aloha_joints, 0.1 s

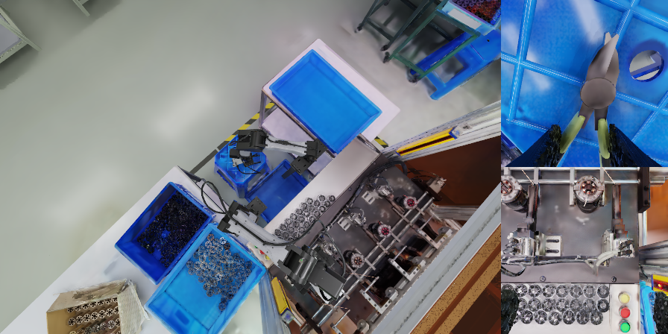R joints 15 78 100 -84 8 13, 279 -170 312, 49 -1 -87, -1 -100 0, 94. L joints -140 169 79 0 -1 -26, -255 15 -322, 2 1 -100, -91 41 -1, 36. Camera -31 -166 1075, -13 12 -98, 69 73 0
[-2.451, 2.957, 1.370, -0.005, -0.019, -0.462, 0.38, 0.259, 1.356, 1.742, -1.457, 0.144, 0.234, 1.00]

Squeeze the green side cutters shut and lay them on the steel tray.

[-2.449, 2.796, 1.273, -0.054, -0.010, -0.461, 0.00, 0.259, 1.356, 1.742, -1.457, 0.144, 0.234, 1.00]
